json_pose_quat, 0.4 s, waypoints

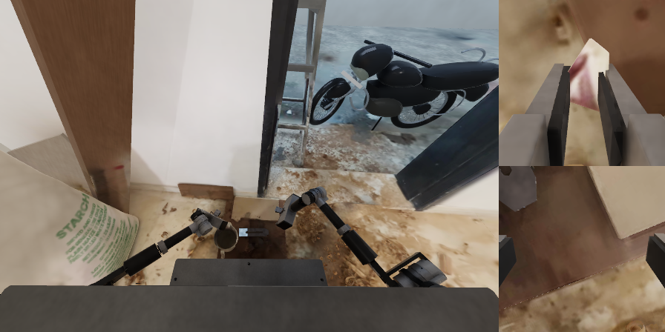R 506 -163 140, 12 23 -97, 91 -42 1, 60. L 515 174 72, 29 -14 -95, -44 -90 0, 11. Base. Camera 145 1 1020, 63 0 -77, 0 -100 0
{"right": {"position": [0.506, -0.163, 0.140], "rotation": [0.066, -0.836, -0.533, -0.114], "gripper": 0.060}, "left": {"position": [0.515, 0.174, 0.072], "rotation": [0.036, 0.961, -0.222, 0.161], "gripper": 0.011}, "base": [0.000, 0.000, 0.000]}

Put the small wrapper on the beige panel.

{"right": {"rotation": [0.066, -0.835, -0.534, -0.114]}, "left": {"position": [0.567, 0.058, 0.069], "rotation": [0.041, 0.954, -0.248, 0.165], "gripper": 0.000}}
